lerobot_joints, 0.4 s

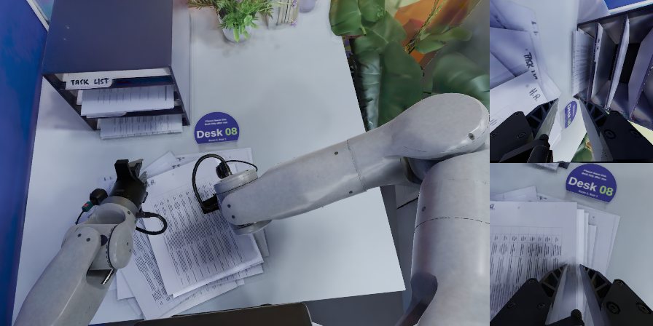R joints -13 -65 -29 -112 131 1 -61, 324 0 48, 33 10 -94, 30 -95 0, 19. L joints 113 -50 -75 -122 -125 -23 31, 395 188 94, 78 -14 -61, 62 1 79, 34. Camera 95 -14 853, 35 -4 -93, -10 -99 0
{"right_j1.pos": -13.0, "right_j2.pos": -64.7, "right_j3.pos": -29.2, "right_j4.pos": -111.7, "right_j5.pos": 130.7, "right_j6.pos": 0.9, "right_j7.pos": -61.2, "right_grip.pos": 23, "left_j1.pos": 113.2, "left_j2.pos": -50.3, "left_j3.pos": -74.9, "left_j4.pos": -121.8, "left_j5.pos": -125.5, "left_j6.pos": -23.5, "left_j7.pos": 30.6, "left_grip.pos": 41}

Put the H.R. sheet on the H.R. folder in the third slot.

{"right_j1.pos": -13.0, "right_j2.pos": -64.8, "right_j3.pos": -29.2, "right_j4.pos": -111.7, "right_j5.pos": 130.7, "right_j6.pos": 0.9, "right_j7.pos": -61.2, "right_grip.pos": 0, "left_j1.pos": 124.7, "left_j2.pos": -49.8, "left_j3.pos": -77.8, "left_j4.pos": -125.6, "left_j5.pos": -127.1, "left_j6.pos": -20.1, "left_j7.pos": 20.9, "left_grip.pos": 42}
